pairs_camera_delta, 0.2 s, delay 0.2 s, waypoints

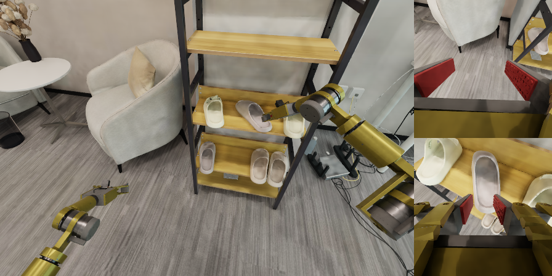R 277 -90 888, -20 9 97, 95 -23 22, 37. L -417 220 920, 0 -4 100, 100 -1 0, 83. Base. Camera 1341, 0 -71 -70

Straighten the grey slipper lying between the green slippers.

R: position x=+0 y=+0 z=+0 rotation rx=+0.1 ry=-0.1 rz=+0.3 grip=+1 | L: position x=+0 y=+0 z=+0 | base forward=+20 left=-1 turn_left=+1.4
